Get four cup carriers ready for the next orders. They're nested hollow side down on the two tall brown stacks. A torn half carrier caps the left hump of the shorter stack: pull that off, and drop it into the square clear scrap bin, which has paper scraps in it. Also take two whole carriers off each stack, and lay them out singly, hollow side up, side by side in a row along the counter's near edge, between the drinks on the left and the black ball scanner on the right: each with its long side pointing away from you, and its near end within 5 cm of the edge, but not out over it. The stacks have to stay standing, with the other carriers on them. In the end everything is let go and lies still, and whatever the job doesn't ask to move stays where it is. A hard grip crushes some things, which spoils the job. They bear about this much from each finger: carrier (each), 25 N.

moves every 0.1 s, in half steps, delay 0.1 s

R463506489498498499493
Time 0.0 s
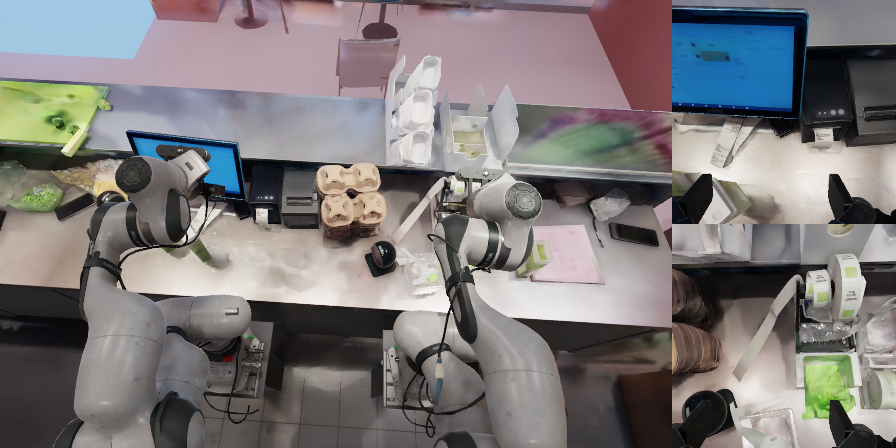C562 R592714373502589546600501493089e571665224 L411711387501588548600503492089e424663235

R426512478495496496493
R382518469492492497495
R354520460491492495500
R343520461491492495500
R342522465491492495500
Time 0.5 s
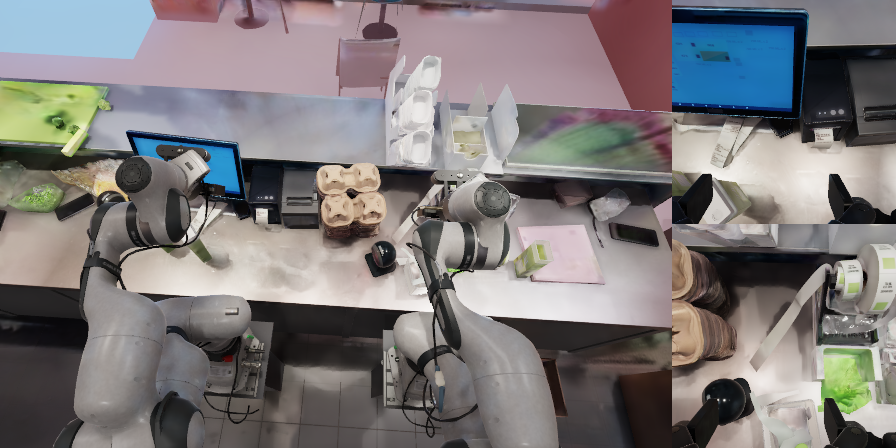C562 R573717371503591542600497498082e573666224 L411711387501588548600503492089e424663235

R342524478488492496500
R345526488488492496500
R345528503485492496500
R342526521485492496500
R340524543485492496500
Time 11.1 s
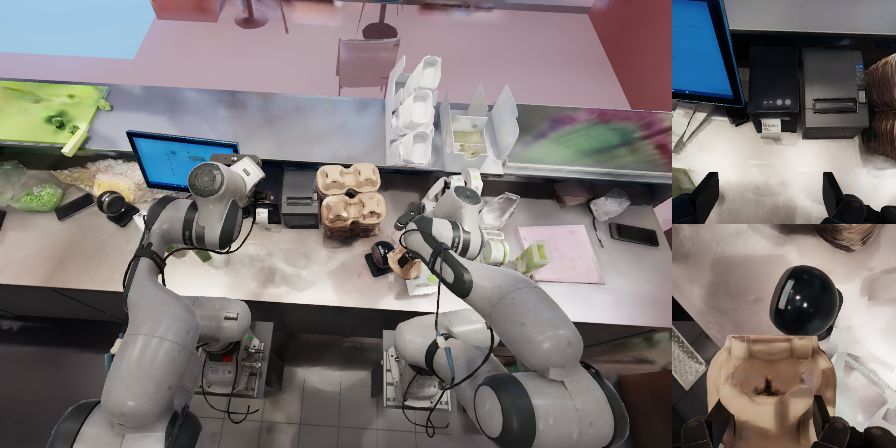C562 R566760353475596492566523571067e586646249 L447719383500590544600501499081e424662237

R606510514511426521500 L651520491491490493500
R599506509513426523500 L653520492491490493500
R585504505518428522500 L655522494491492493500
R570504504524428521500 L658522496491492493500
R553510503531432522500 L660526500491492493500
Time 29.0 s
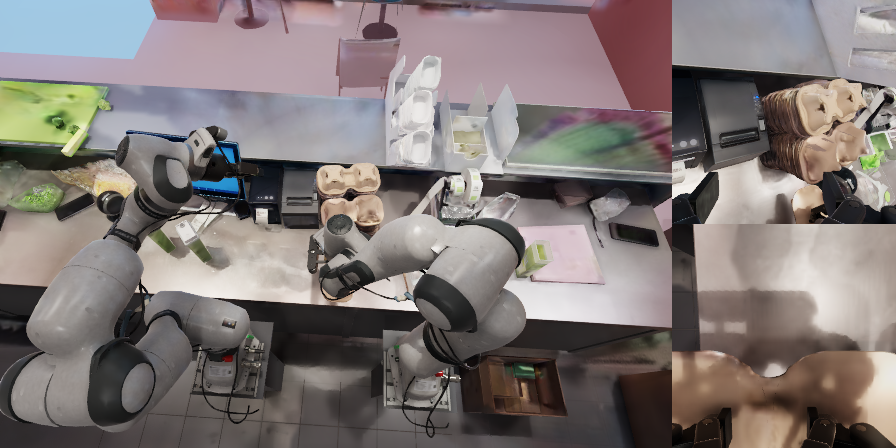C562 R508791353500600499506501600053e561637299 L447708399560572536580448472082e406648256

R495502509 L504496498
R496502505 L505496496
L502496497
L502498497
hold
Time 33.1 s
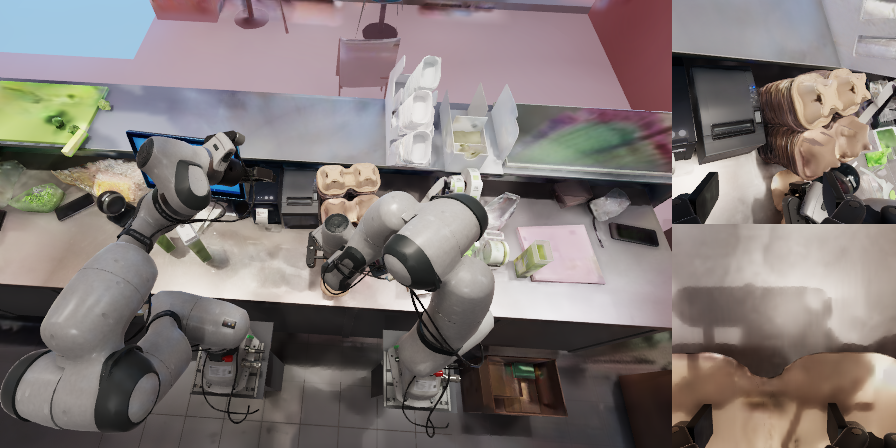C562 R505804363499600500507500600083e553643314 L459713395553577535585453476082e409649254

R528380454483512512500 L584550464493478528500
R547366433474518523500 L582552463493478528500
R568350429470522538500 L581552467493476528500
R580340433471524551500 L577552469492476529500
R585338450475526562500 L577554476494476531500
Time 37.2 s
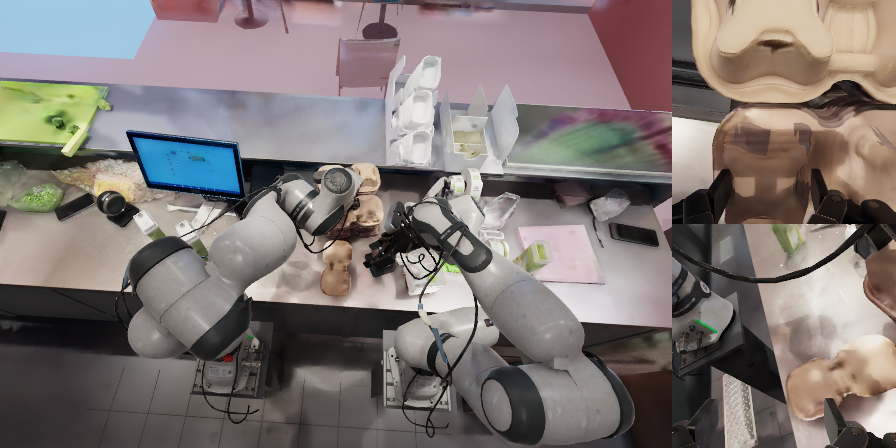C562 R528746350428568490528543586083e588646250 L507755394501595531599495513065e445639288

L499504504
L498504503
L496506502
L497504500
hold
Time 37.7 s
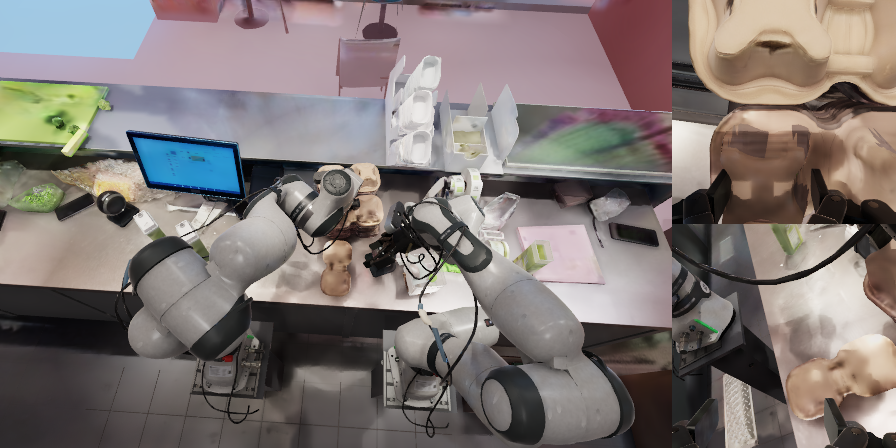C562 R528746350428568490529543586083e588646250 L507755395502595533599494512065e445640288

hold
L499508504
L499514507
L499514504
L497518500
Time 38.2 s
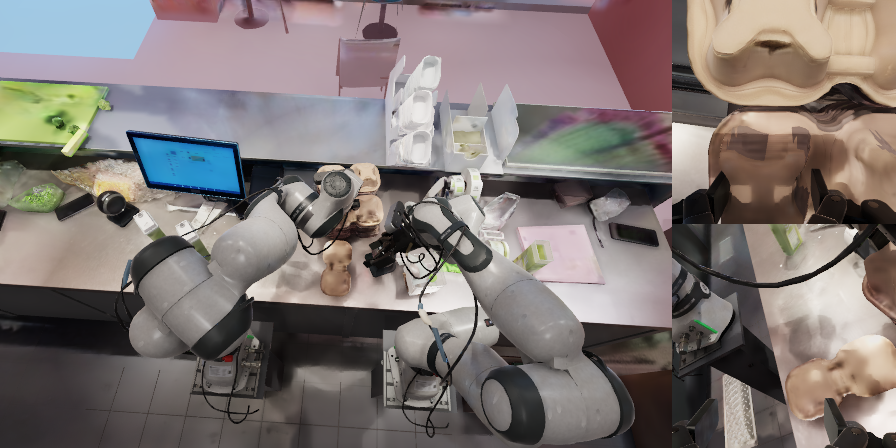C562 R528746350428568490529543586083e588646250 L507756396502594534599494512066e446640288

L494520495
L493524492
L490530490
L490534487
L488534486
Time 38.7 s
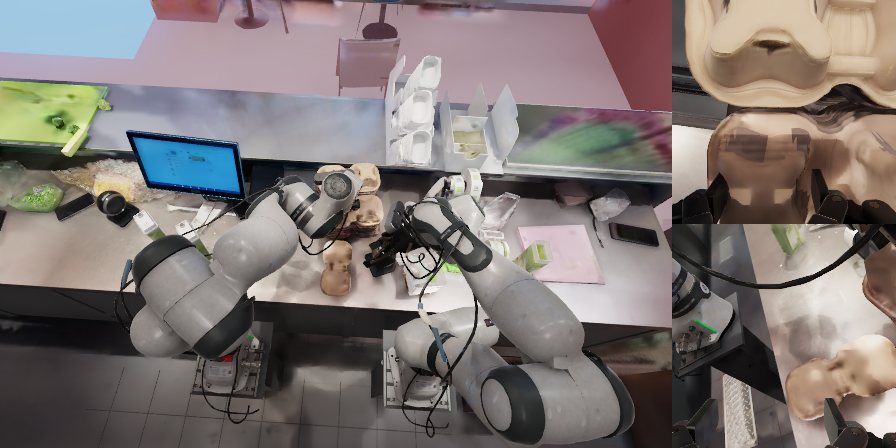C562 R528746350428568490529543586083e588646250 L508756396502594535599494512066e446640288

L488534486
L488534486494500498500
L488534486494500498500
L488534486494500498500
L488534486493500499500
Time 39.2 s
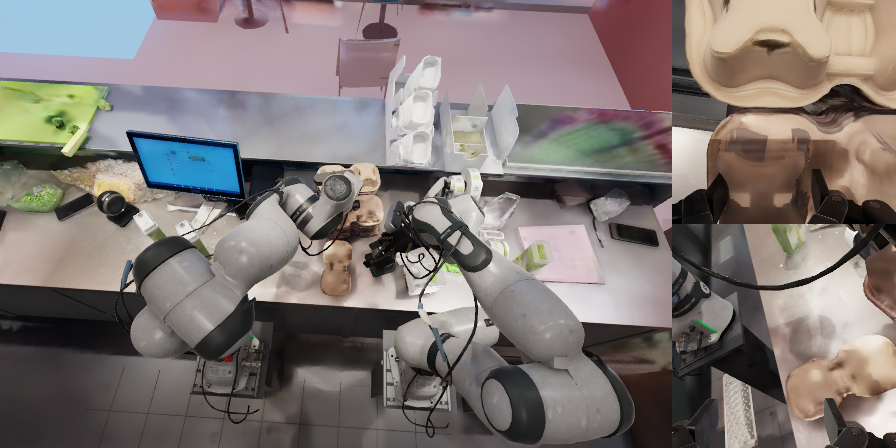C562 R528746350428568490528543586083e588646250 L508756396502593536599494512066e446640288

L488534486491500498500
L488534486491500498500
L488534486491500498500
L495516491496500499500
L500496497500500500500
L498488493
L497478490
L498462486
L496450479
L495434471
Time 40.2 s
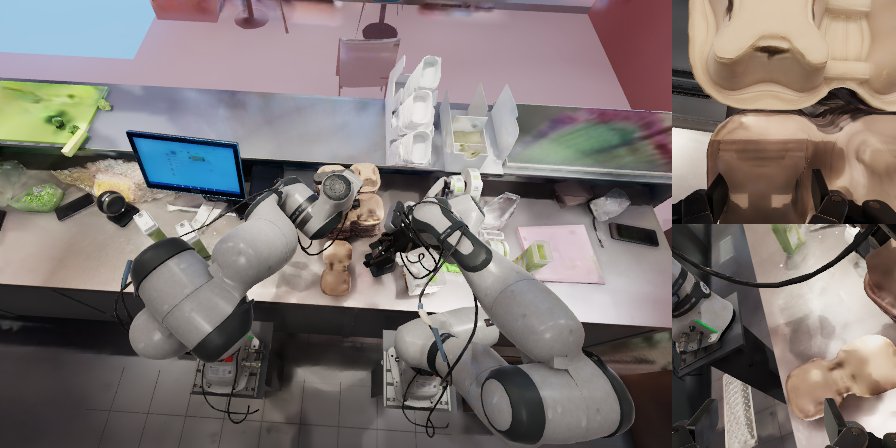C562 R528746350428568490528543586083e588646250 L508754396503593536599492512066e445640285

Re487496500 L496420466
R494488501499504507500e489502491 L491398463
R490474500499508512500 L485380463
R483458502497512520500 L471374472505518484500
R478446503496516528500 L460376479510532465500
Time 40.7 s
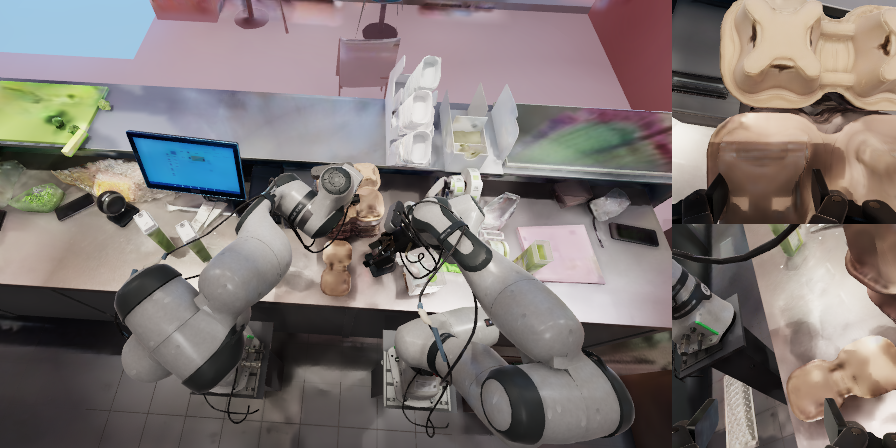C562 R527745350426567490529545585083e588646250 L506738393503593538599492512066e439641274

R468436508495518536490 L438394485514544450500
R463430512495518542490 L421416487517548442500
R450432522494518546493 L407446483518550441500
R437434529495514549500 L402466477520552439500
R418444537493510551500e515470575 L402486469518554438500
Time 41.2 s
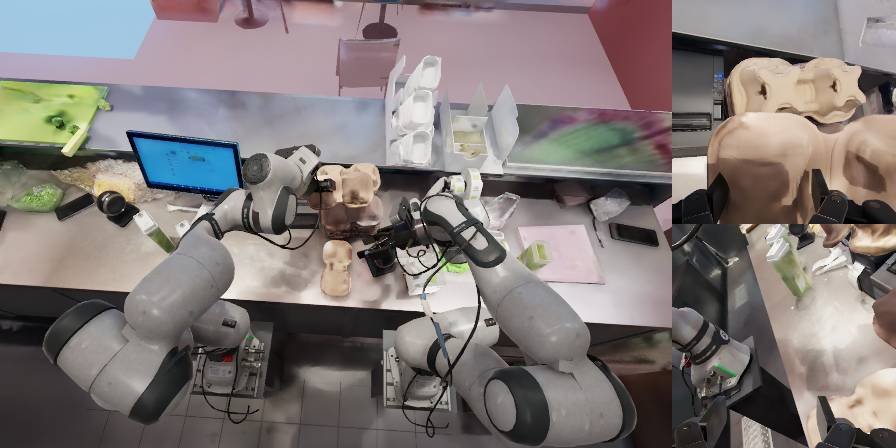C562 R519733354411546497526556579072e590645253 L488721395548578540588456481066e414644264

R407456544493506548500e506456609 L406494465519556436500
R393464553493506545500 L413498462520556435500
R384468561492506542500 L421494459520558432500
R375468560493506538500 L425486459521558430500
R372466557494508533500 L426478465523558429500
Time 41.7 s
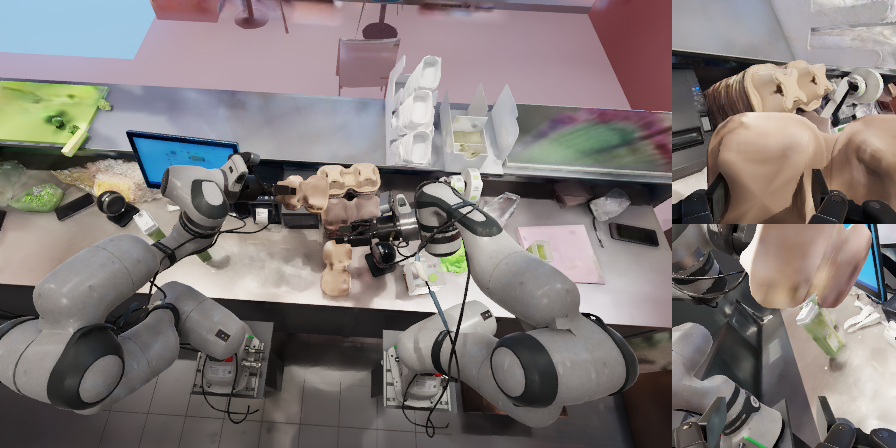C562 R500725360402522498513565575072e591640267 L467723392580553529560434454066e391648266

R371462552497510530500 L425478467524556430500e438498586
R369458545496510528500 L418484472524554433500e450484626
R371452536498512526500 L432504460524552437500
R373450533496514525500 L449524448523552442500
R368468529499512517500 L475524463517538462500
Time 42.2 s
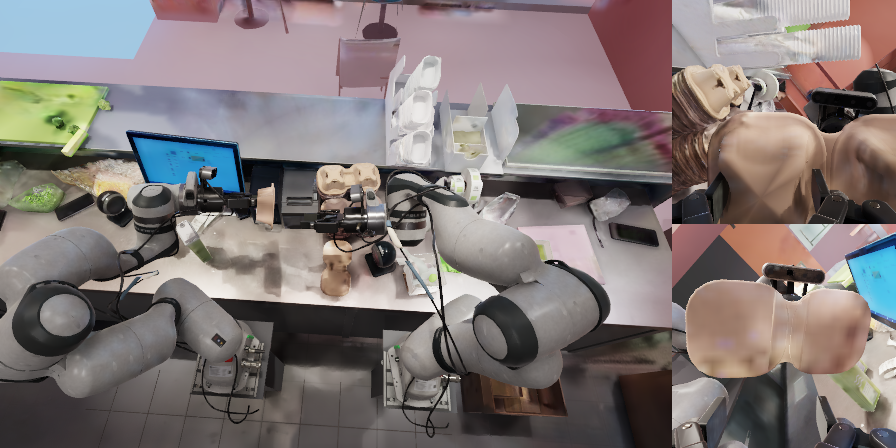C562 R475715366400503502504571570072e583636283 L452722382600508504509426433066e379650277

R365488527501510508500 L491514485512524481500
R377506528502508501500 L497500500508514493500
R388518530502508497500 L498490503508508496500
R429520529504508495500 L495488504505506496500
R463520527504508495500 L495488504505504494500
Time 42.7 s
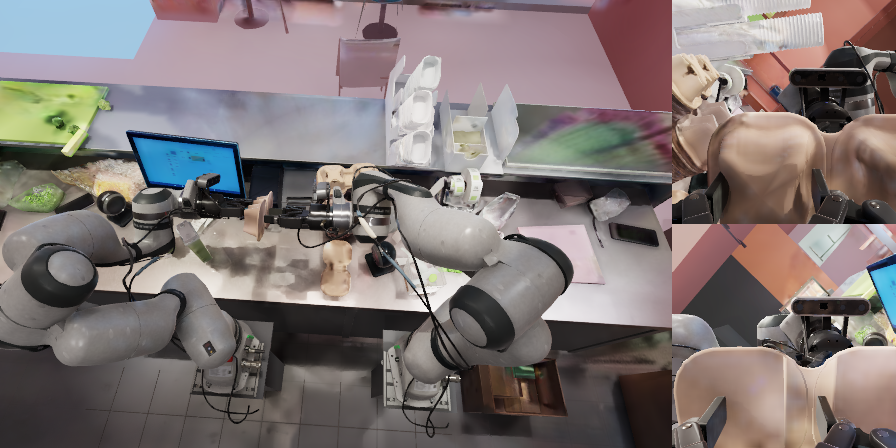C562 R452711367400498502500572569072e575635290 L451725380600502496498428430066e377649289

R490518525505510496500 L499490502504504495500
R497516520504510498500 L507490498504504495500
R499514517504508498500 L508494499
R501512516504508498500 L502496504
R501510511502506497500 L495498506
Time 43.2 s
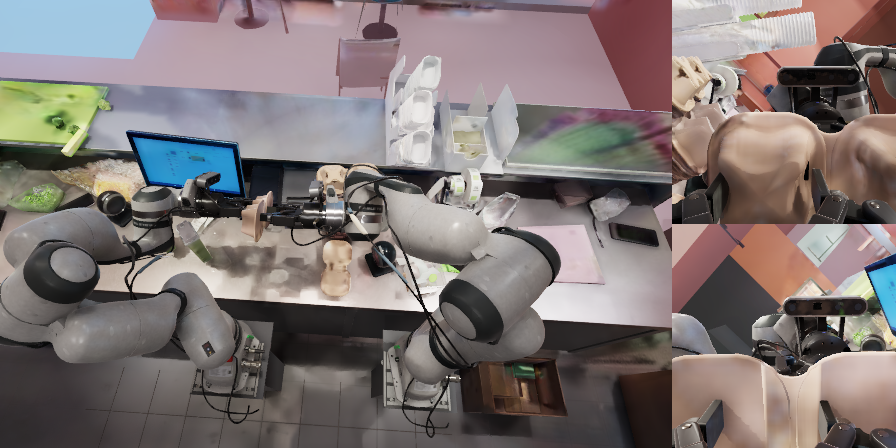C562 R451712369400499504502571570073e571636293 L452724379600500493495430429066e377648291

R501506508 L495498506
R502502504 L496498505
hold
hold
hold
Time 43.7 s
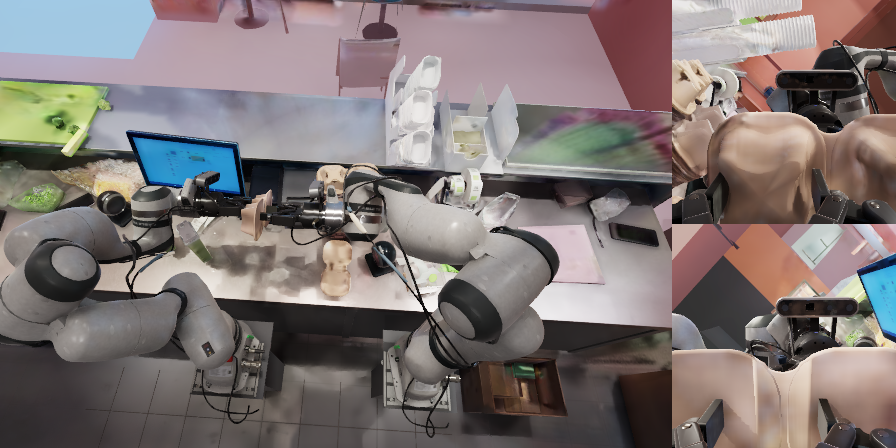C562 R451713370400500506504571570073e571636293 L451724380600500494496430429066e377648291

hold
R497506500500500500481
R494512501500500500481
R492512501500500500484
R490510500500500500495
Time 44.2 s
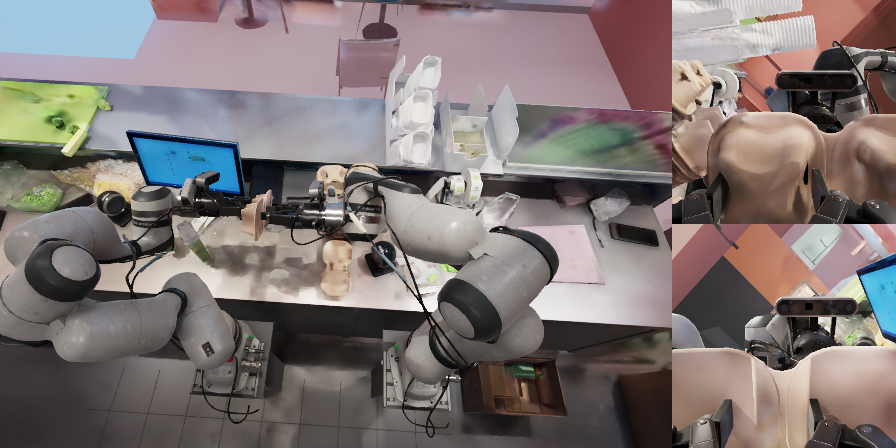C562 R450714370400500506504571570053e571636294 L451724380600500494496430429066e377648291

R482506501
R474502500
R469502501
R468502503 L503500500
R469504504 L504500498
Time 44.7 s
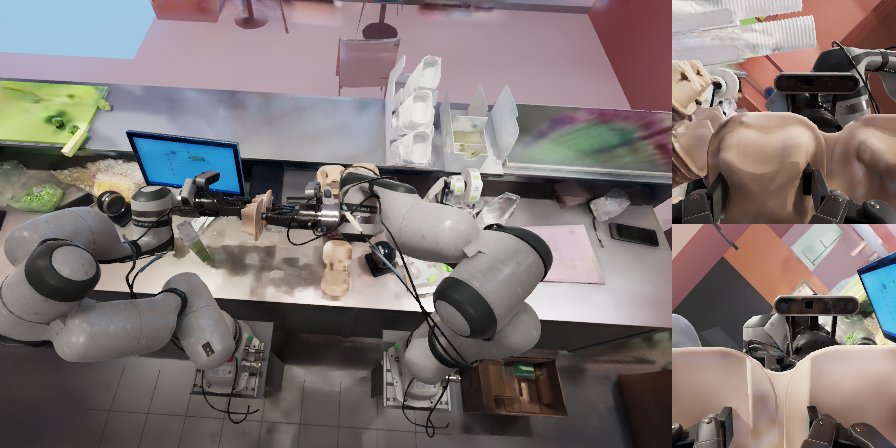C562 R447714370400500507504571570053e569636295 L451724380600500494496430429066e377648291

R470504502 L507500498
R469504501 L511500496
R466504501 L516500495
R462504500 L519500495
R464504500 L523500493
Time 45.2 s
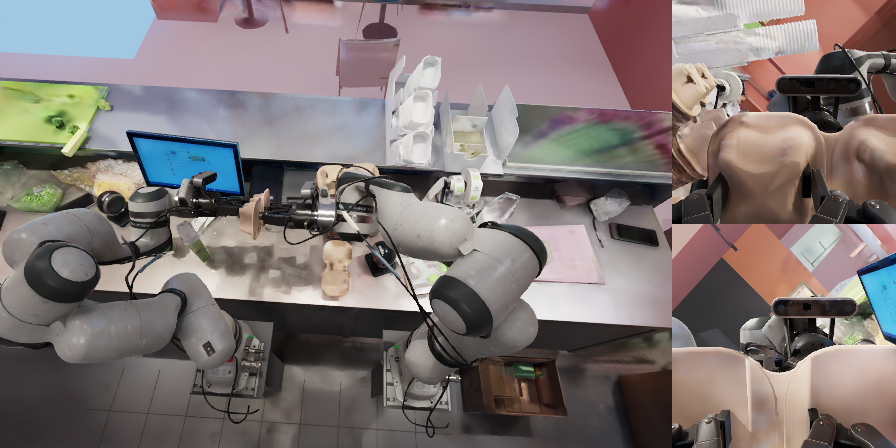C562 R445714371400499507505571570053e567636296 L449724381600500497497430429066e377648290

R467504497 L525500491
R470504497 L527502491500506500500
R471504495 L527502491500506500500
R471504495 L527502491500506500500
R472504496 L527502491500506500500
R472504496 L527500491500506500500
R472504496 L527500491500506500500
R472504496 L529500489498506499500
R486500499 L514500495500504500516
R502498501500500500500 L500500500500500500516
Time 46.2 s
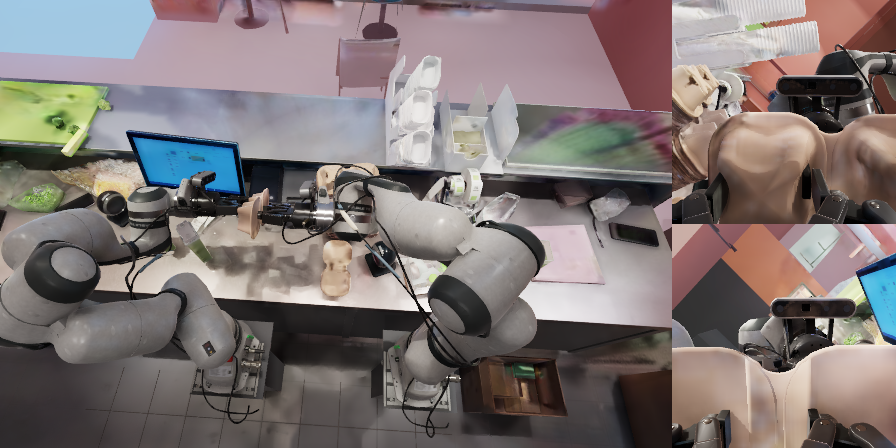C562 R444714371400499507505571571054e567636296 L449724381600500497498430429072e377648290

R517500501500500497500 L484500501500500500514
R537502498501498496500 L469500501500500500505
R560522491507490478500 L448492521496492512500
R582540480514482460500 L433484537492486524500
R585566470517476445500 L453466570484476543500
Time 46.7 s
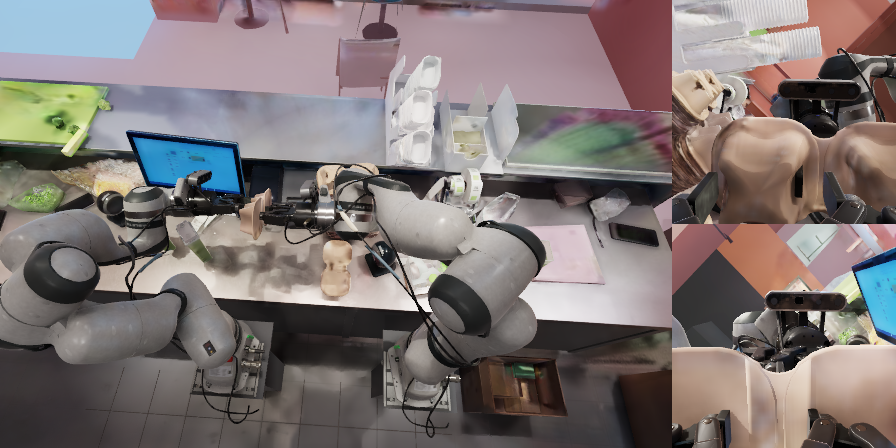C562 R448719371401509504509567574054e568636295 L444722384600502501502429429082e380647288

R578582462519472436500 L481456599477468558500
R566600455520470432500 L515452618476464567500
R560612453520470429500 L538446626476460567500
R554620456521470428500 L568454611475456564500
R552622462519470426500 L589464594475454564500
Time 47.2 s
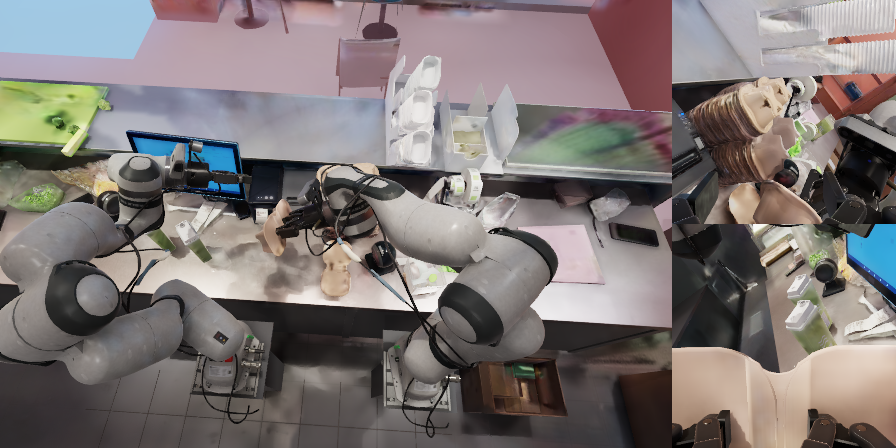C562 R459738366414551492520547586054e570636293 L446714405589542519545430444082e393642280

R552628469521472425500 L608486564477454566500
R553634478521472425500 L616502540478454567500
R552638485521472425500 L620516522480454565500
R551640489521472425500 L620528512480452565500
R552640495521474425500 L618534511481452566500
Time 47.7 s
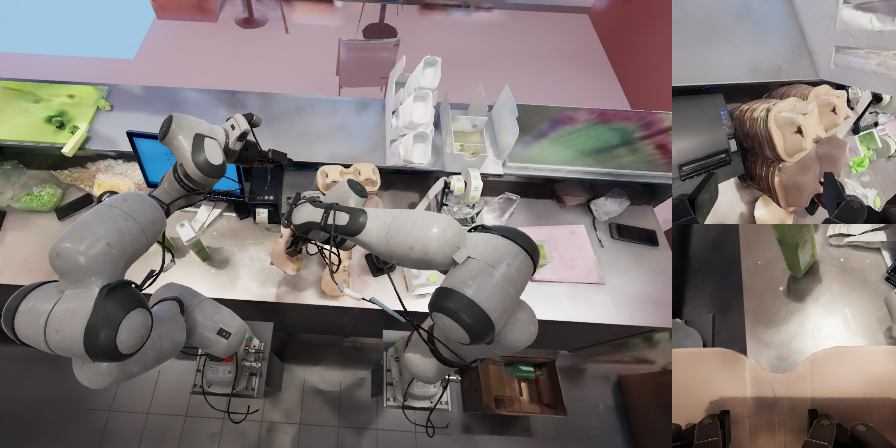C562 R468761361450586490519522596054e563637296 L472714411556578529582451471082e408639280

R551640499521474425500 L620530515481452566500
R549636505519476426500 L624524523482452565500
R549634508520476429500 L630520525482452565500
R535598510513486451500 L627518528482454562500
R524562508505494471500 L627514533483456558500
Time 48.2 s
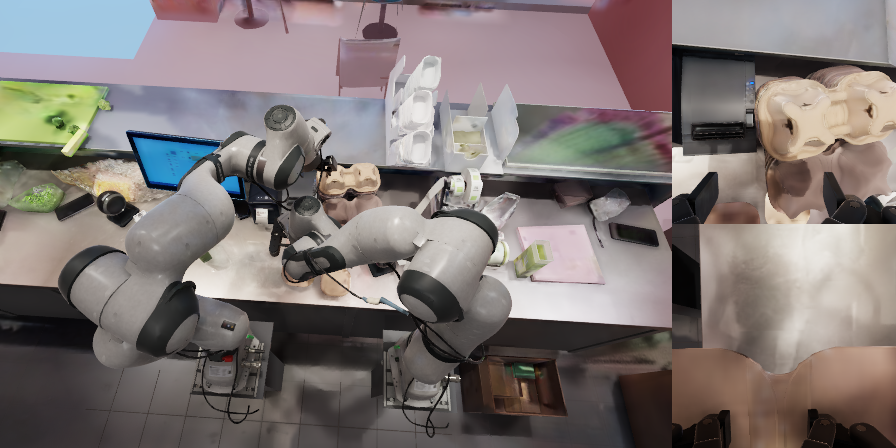C562 R476784359492600499506501600054e552640304 L496721407508596526600492501082e425636290

R520528513501500483500 L589504539489468537500
R522508514501502488500 L554496545496478518500
R524502511500504490500 L520492543499488504500
R526502505500504490500 L498484532503492502500
R526504500497502490500 L495478519505496504500
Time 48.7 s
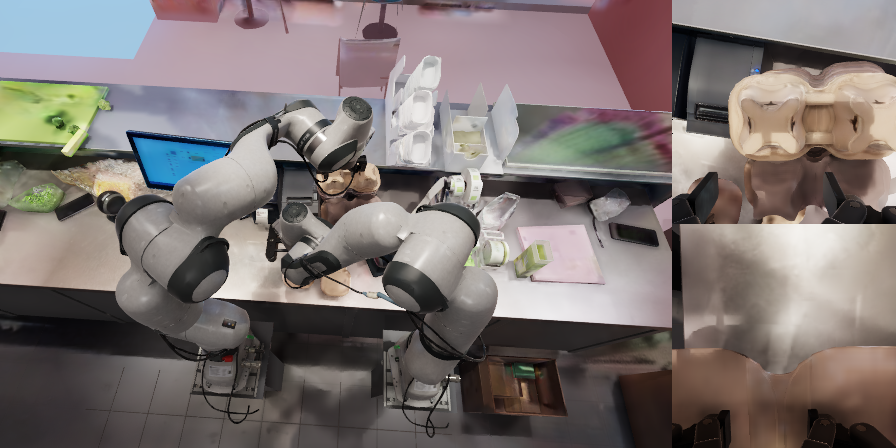C562 R476787361497600501505500600054e548642308 L507725411491598519599507513082e434637309

R517502498498502493500 L496476512505498504500
R510500497 L501482506
R504500498 L500490503
hold
hold
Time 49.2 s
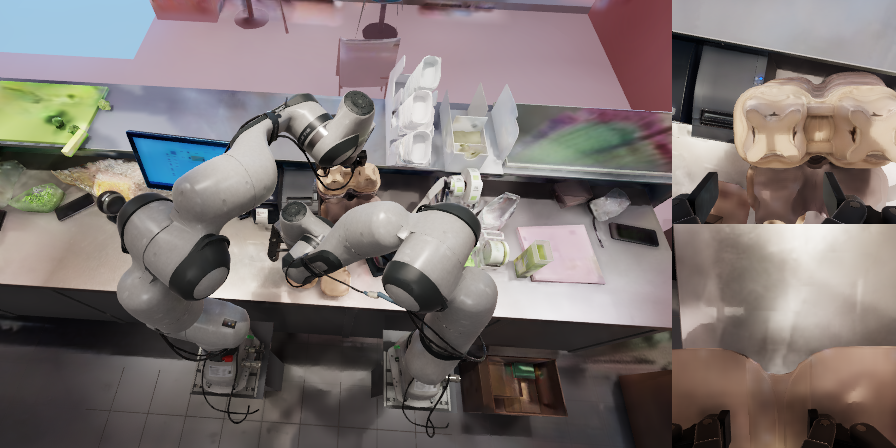C562 R478787361500600500506500600054e548642308 L507721412489597521599508515082e434638310

hold
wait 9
R499520502 L495524519
R498542503 L491544541
R498544503 L492546542
R495556506 L497558543500500497500
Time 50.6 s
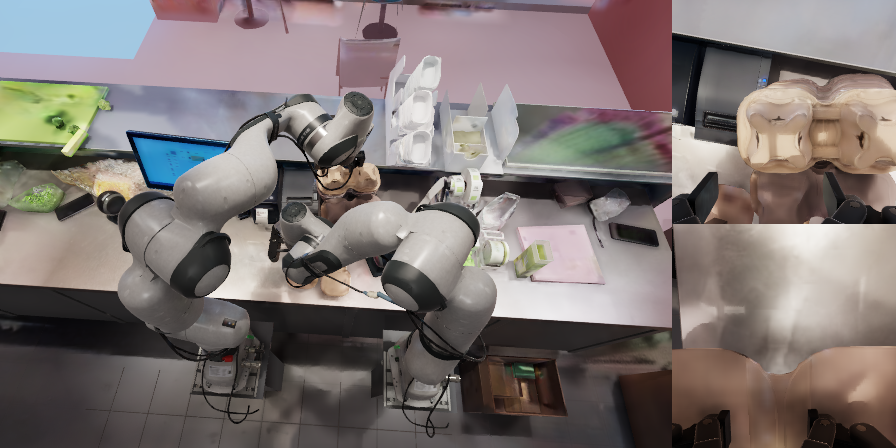C562 R479790361501600499506501600054e546643309 L505725415487597521598510515082e434638313

R491562511503502502500 L499566537
R489562511 L501566531
R489560511 L500566526
R487554510 L502552520
R487546510 L503540515
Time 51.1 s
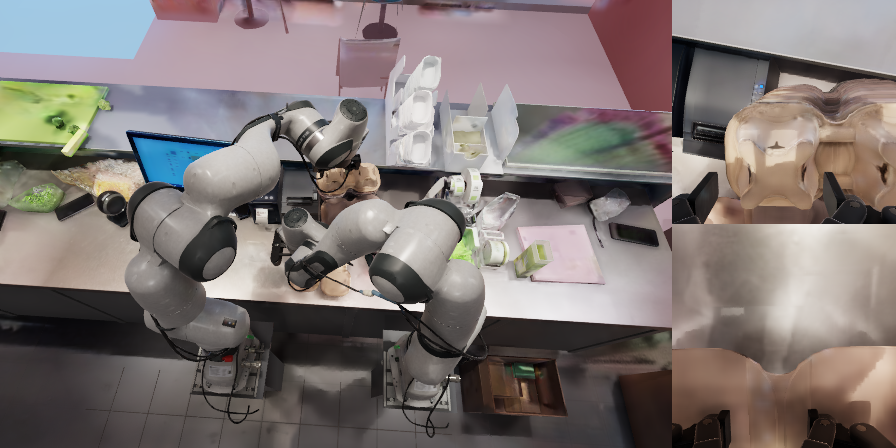C562 R480798361501600499507501600054e542646313 L503737419488597519599510514082e435640319

R487534510 L504522511504498495483
R485522509 L505508509504498495483
R487514507 L505502506502500497487
R487510507 L505498506
R489510507 L506500505
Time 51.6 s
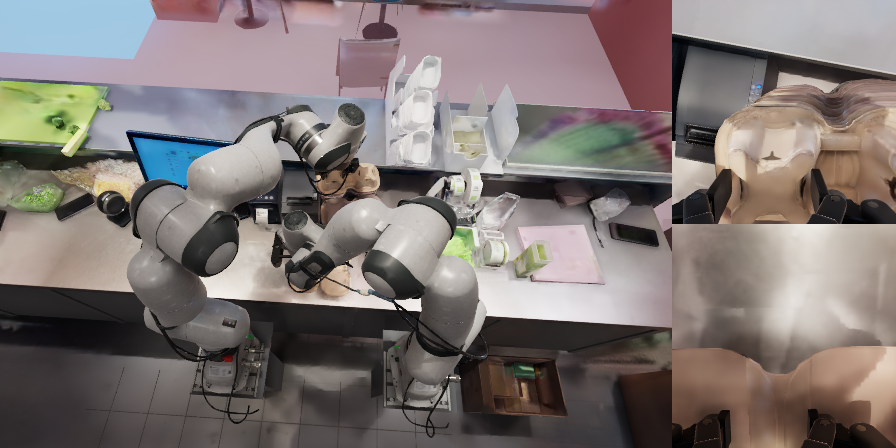C562 R479801361501600499507501600054e540648316 L503740420488597519599509515066e435640321

R489510507 L506500505
R494510505 L506500505
R495508504 L506500502
R496506502 L504500498
L504502498
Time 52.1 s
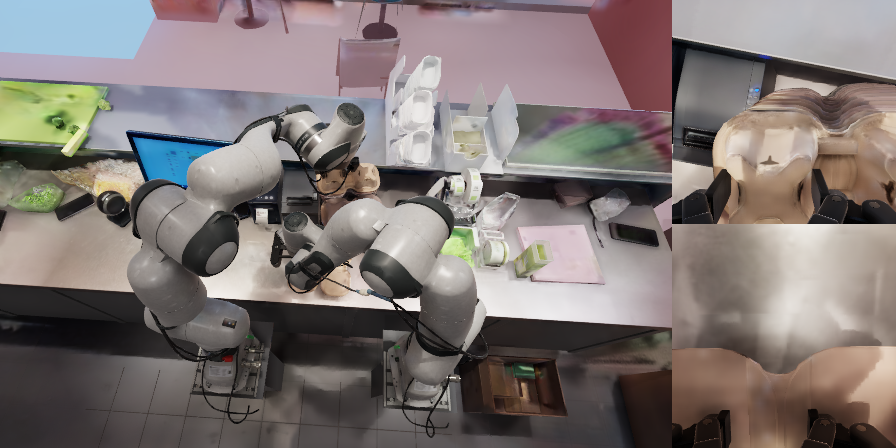C562 R478803362500600500507500600054e539649316 L504740421489597520599508515066e436640321

hold
hold
R501506498 L499510502
R503516500 L498518503
R501518498 L499524502
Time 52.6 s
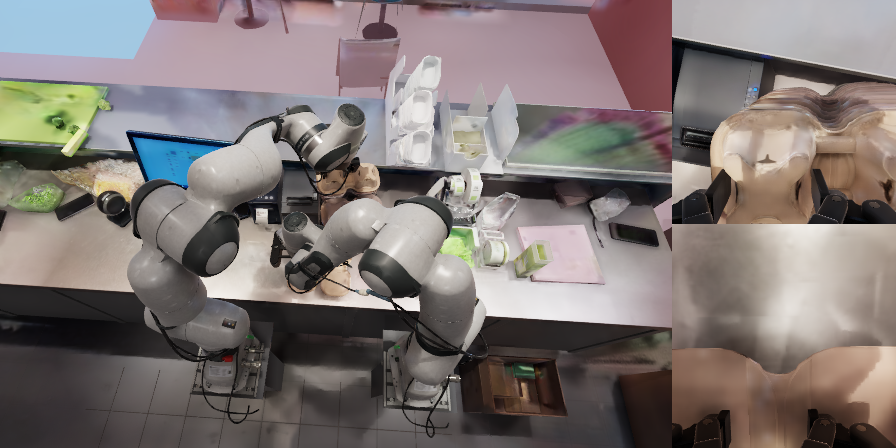C562 R478803362500600500507500600054e538649317 L504741421489597520599508514066e436640321

R501518498 L500526500
R501514498 L501524498
R500510500 L502524497
R500508500 L502528497
R500506500 L504534495
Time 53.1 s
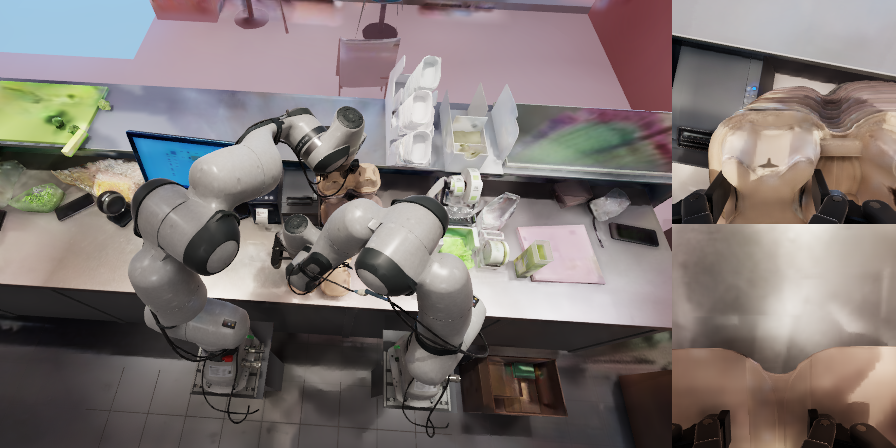C562 R478806362500600500507500600054e537650318 L504743421489597520599508514066e436641321

R500506500 L504534495
L504534495
L504534495
L504534495
L504534495
L504534495
L504534495
L504534495
L504534495
R500498500498500499529 L501514498
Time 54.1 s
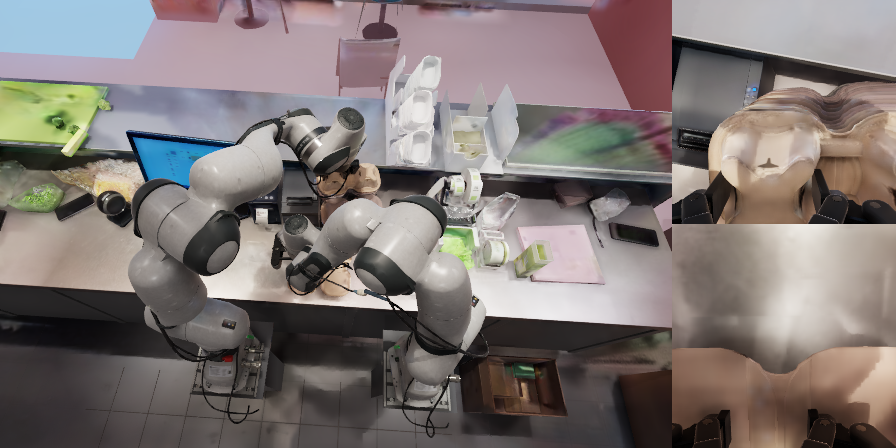C562 R478807362500600500507500600055e536651318 L504743421489597521599508514066e436641321

R500496500498500499529 L500496500
R500474497498500499526 L501486498
R501452493498500499516 L502476497
R504424485498502503506 L503460492
R507398478495504506500 L506446489
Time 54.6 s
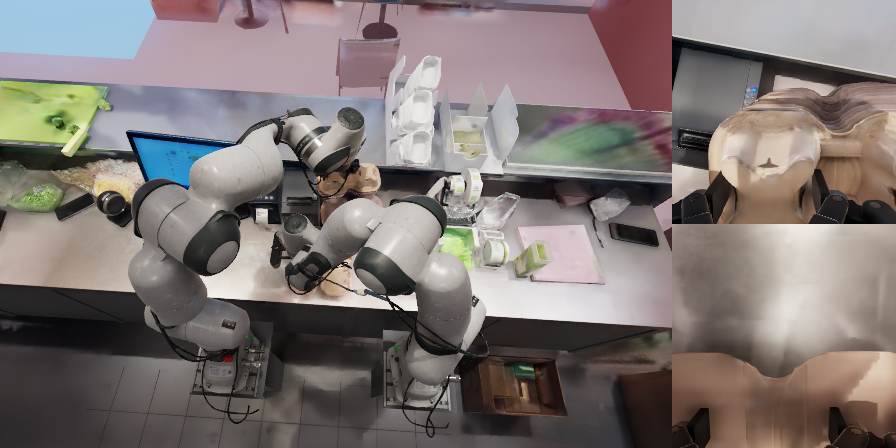C562 R476805363499600501507499600083e538649316 L504742421490597521599507515066e436640320

R513376467488510521500 L504426482
R520364458482514536500 L503410477
R536362454479516550500 L499390472503510487500
R548364454479516552500 L495376468507520475500
R555366452480516555500 L453386466512530459500
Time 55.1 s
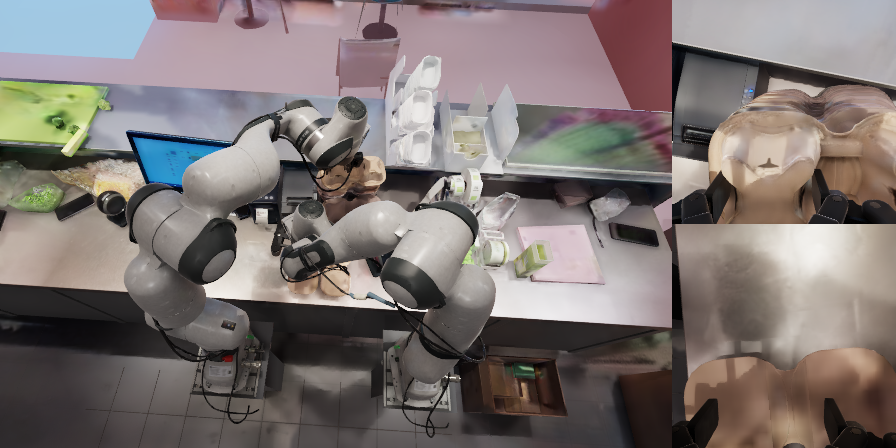C562 R475785361476597494518511598083e551641306 L508728419496597522599501512066e433639313

R552366449481516556500 L411404464519538446500
R545366449482516559490 L370444465523540442500
R541364451483516560490 L351476463526540441500
R531398461490510545493 L387496463521528460500
R521396466489510547500 L401506461521530460500
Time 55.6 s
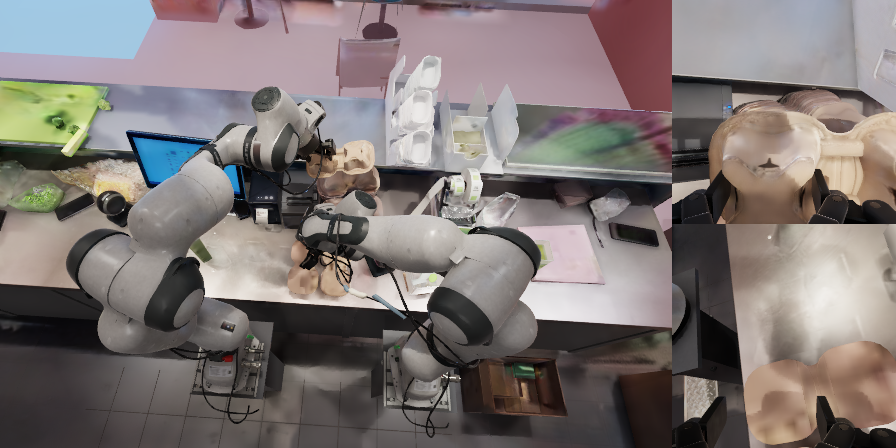C562 R481765357445583489525529592072e568636291 L488716418536589529593465489066e422636292

R513426470493506535500 L447504464515524471500
R510412475491510541500 L435500470518530461500
R504398485489514550500 L415498472520536452500e433512466
R499378492486516560500 L393496472526542441500e427514476
R492368504485520565500 L384496453525546436500
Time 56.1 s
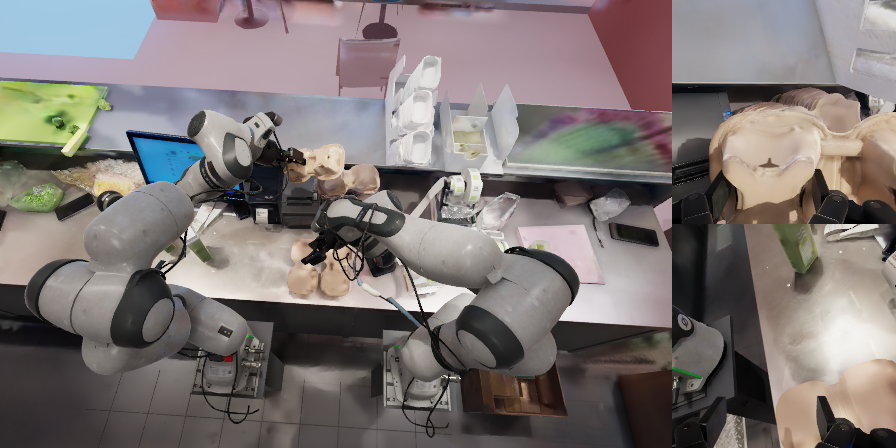C562 R482751355427567488525543587072e578636283 L470719416562573528578445470066e410637285

R486366512487520566500e543510448 L390492440527548433500
R477370520487522566500e530508465 L417492415530548429500
R469374527490522565500 L439492399530546429500
R465380536490522565500 L470498385531546431500
R460384542488522564500 L491504379530544432500
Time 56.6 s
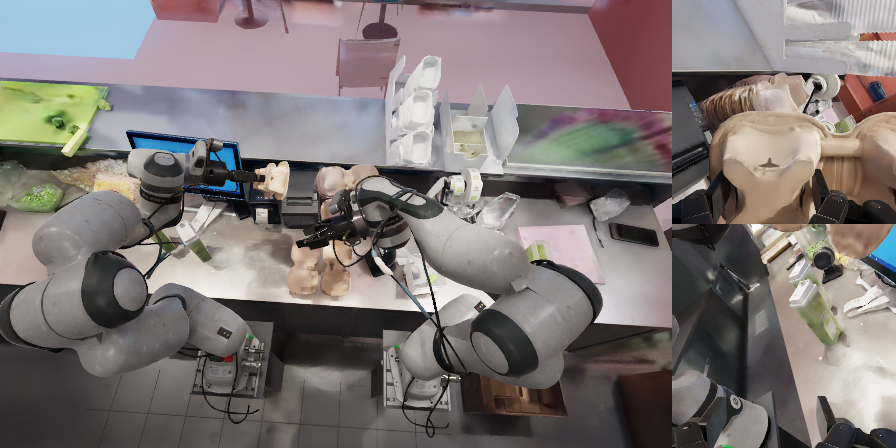C562 R476730360406534495518561577072e583636280 L450722399593535514536425444066e400639287

R456390550488524564500 L506508385528542438500
R451398556488524564500 L513512396526538441500
R417428547494516546500 L511508437518526461500
R386458535499510527500 L507508478513514480500
R373476526505504514500 L505502504508508493500
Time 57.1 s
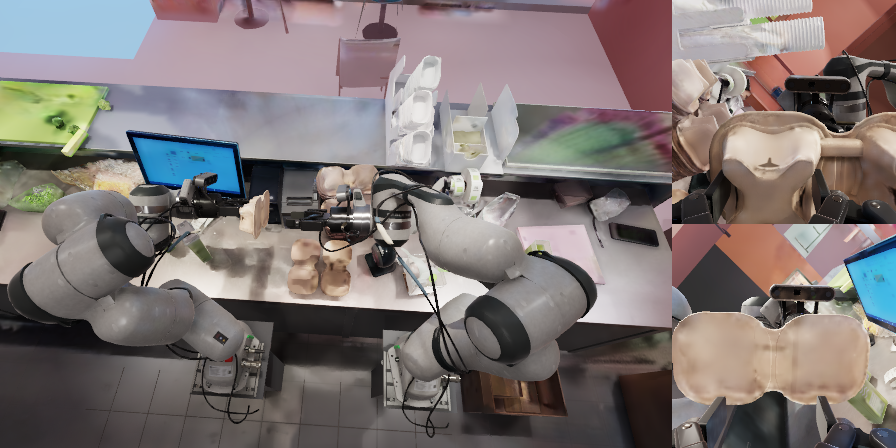C562 R467715368400503506506572569072e580636285 L451725379600501496498427431066e401638300

R374486518507502508500 L501488511507506498500
R414492519508502503500 L497480513507504498500
R451494520506504502500 L496476512505502496500
R480492520506506502500 L497480510
R492488517508508503500 L499490504
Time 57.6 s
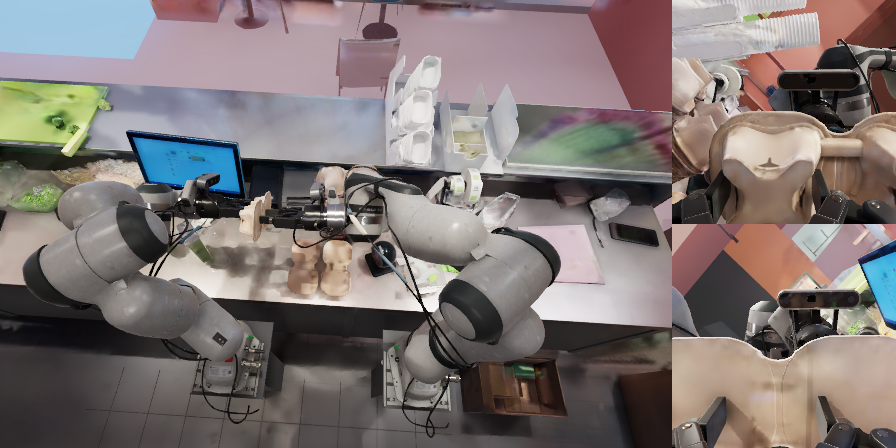C562 R451715368400501503503573568072e571636293 L451724380600500494496429430066e404638306

R496484512508508503500
R497484510508506503500
R498486506506504502500
R499490502
R502492501
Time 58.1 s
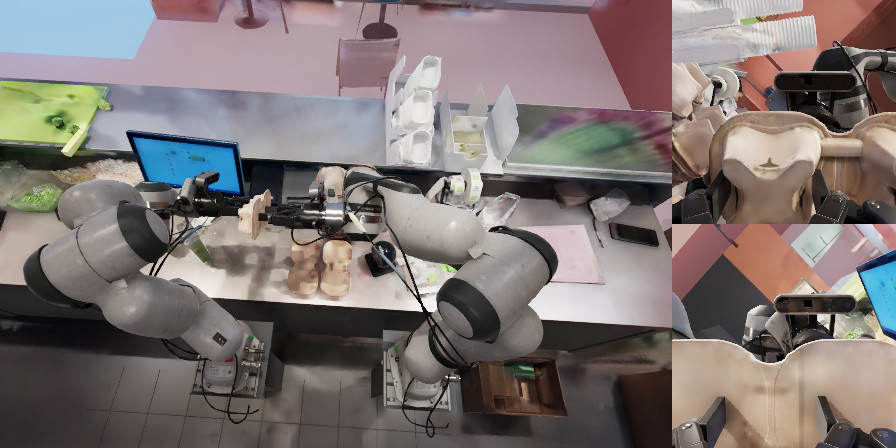C562 R450714370400500506504571570072e571636293 L451724380600500494496429430066e405638306

R503494500
R506496499
R506496499
R506498499
R504500498
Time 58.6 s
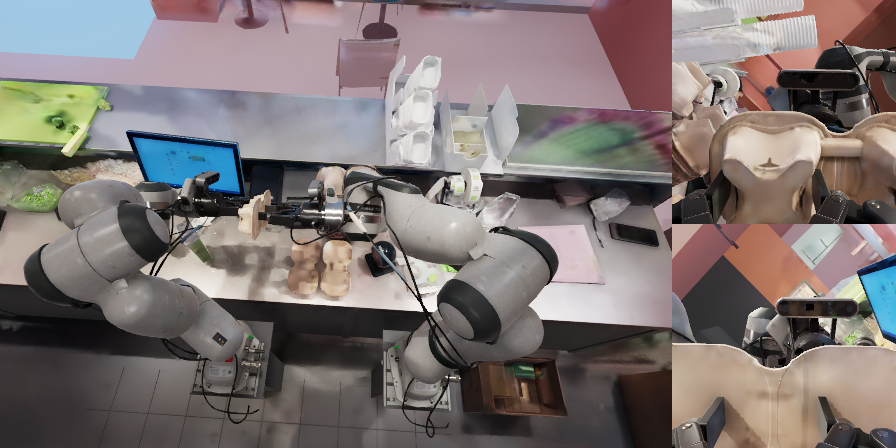C562 R450713370400500506504570571072e571636293 L451724380600500494496429430066e405637306

R502502497
R504502495
R504502495
R502502497
hold
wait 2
